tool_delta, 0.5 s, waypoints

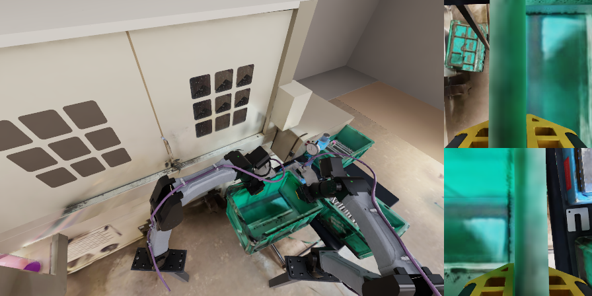R 333 668 348, -23 89 39, 91 6 41, 10. L 153 670 368, 43 90 11, 41 -8 -91, 8. Camera 858, 1 75 66, 100 -1 0

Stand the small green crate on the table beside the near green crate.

R505504498498500499490 L504500499499502500492
